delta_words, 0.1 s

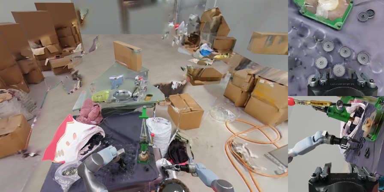R 191 1180 677, -100 -6 1, -5 94 33, 44. L -171 1279 740, 33 94 13, 36 1 -93, 44. Camera 1282, 0 55 84, 100 0 0

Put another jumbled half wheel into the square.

R right 0 open 1 L up 21 away 1 tipaway 0 open 1
